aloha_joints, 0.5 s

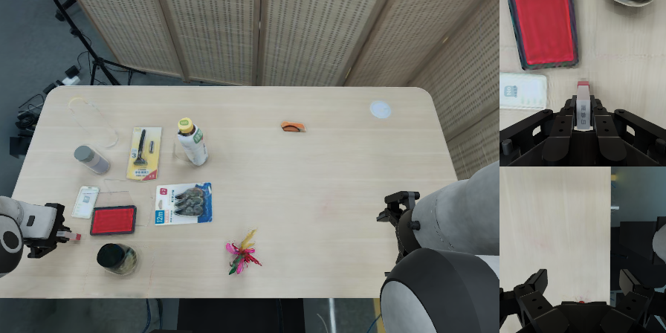R joints -1 -40 0 -154 -1 112 46, 324 -256 299, -3 -2 -100, -100 1 3, 85. L joints 25 7 7 -152 -2 158 78, 350 475 56, -2 0 -100, -100 -1 2, 13. Camera 271 -16 770, 38 0 -93, 3 -100 1
[0.444, 0.121, 0.114, -2.660, -0.027, 2.761, 1.361, 0.15, -0.014, -0.706, 0.006, -2.682, -0.019, 1.949, 0.798, 1.00]

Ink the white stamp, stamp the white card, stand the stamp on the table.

[0.460, 0.155, 0.111, -2.676, -0.036, 2.827, 1.411, 0.00, -0.014, -0.706, 0.006, -2.682, -0.019, 1.949, 0.798, 1.00]
